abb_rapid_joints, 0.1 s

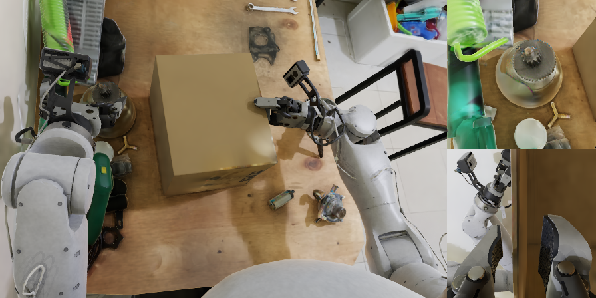R joints -62 -63 75 -72 28 -3 74, 459 -102 204, 20 98 0, 0 0 -100, 29. L joints 88 -85 -94 -127 78 -6 -63, 463 245 222, 83 -12 -55, -13 -99 2, 121. Camera 151 192 848, 29 -30 -91, -9 -96 28
T_ROB_R: MoveAbsJ [-61.7,-63.3,75.2,-71.8,28.3,-3.0,74.0], vmax, fine, tool0;
T_ROB_R: g_MoveTo 29.3;
T_ROB_L: MoveAbsJ [88.2,-85.3,-94.0,-127.1,77.7,-6.1,-63.1], vmax, fine, tool0;
T_ROB_L: g_MoveTo 120.6;

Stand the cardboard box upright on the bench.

T_ROB_R: MoveAbsJ [-61.7,-63.3,75.1,-71.7,28.4,-3.0,74.0], vmax, fine, tool0;
T_ROB_R: g_MoveTo 0.0;
